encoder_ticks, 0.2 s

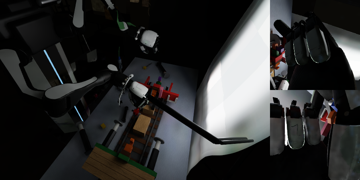R joints -16 -104 66 -84 -81 21, 441 62 105, 13 30 -95, -99 -3 -15, 20, tips 39 92 67, 40 46 71, 23 74 8, 39 72 -5, 53 72 -17. L joints 45 -7 31 114 33 -50, 344 431 229, 19 1 -98, 98 11 19, 32, tips 27 -102 74, 31 -43 75, 20 -74 9, 32 -73 -5, 47 -73 -20. Camera 619 -317 679, -32 60 -73, 88 47 0
1865,863,2800,1094,1127,2291,20,39,92,67,40,46,71,23,74,8,39,72,-5,53,72,-17,2556,1972,2398,3348,2421,1480,32,27,-102,74,31,-43,75,20,-74,9,32,-73,-5,47,-73,-20

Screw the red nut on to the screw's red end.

1826,829,2836,1024,1118,2283,0,39,93,67,40,46,71,23,74,8,39,72,-5,53,72,-17,2556,1972,2398,3348,2421,1480,38,27,-101,74,31,-44,74,20,-74,9,32,-73,-5,47,-73,-20
